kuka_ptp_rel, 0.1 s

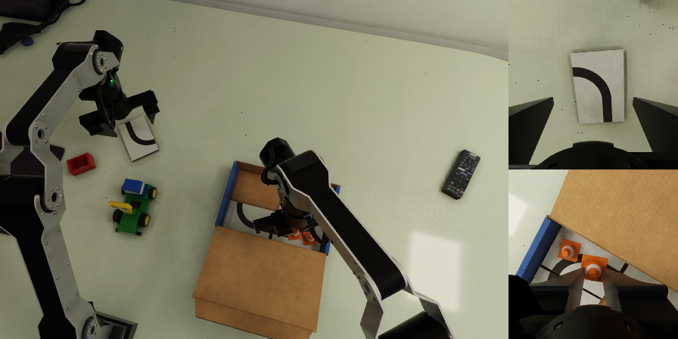R joints 39 126 101 -73 -1 10, 294 -49 81, -14 -9 -98, -50 87 -1, 19. L joints 12 134 113 -69 0 -25, 444 379 73, 0 -1 -100, -59 81 -1, 87. Camera 155 0 771, 34 9 -94, 24 -97 -1

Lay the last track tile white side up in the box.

R: GRIP(2.0)
L: PTP_REL {A1 0.14, A2 0.37, A3 -0.04, A4 0.28, A5 -0.11, A6 -0.72}
L: GRIP(87.8)
